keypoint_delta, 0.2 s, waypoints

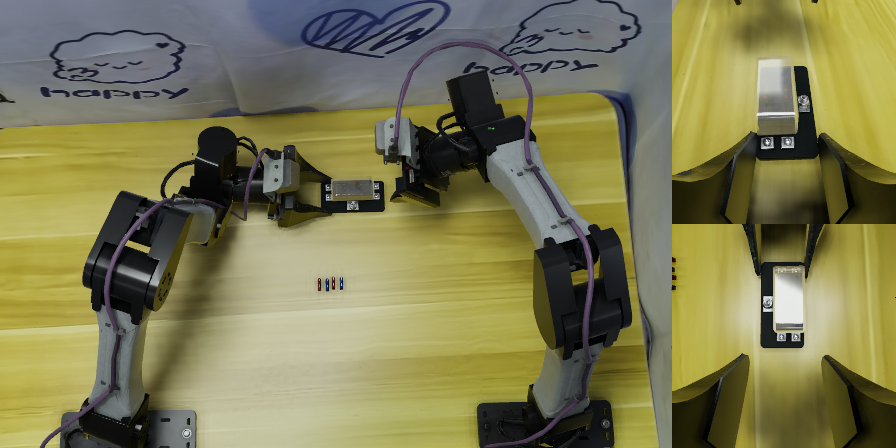R 89 1256 390, -80 60 -4, -3 2 100, 58. L -18 1322 383, 99 13 -1, -1 0 -100, 51. Camera 1338, 0 97 25, 100 0 0

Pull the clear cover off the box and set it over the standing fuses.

R473505502497500503499496512 L498499502501502546499502465
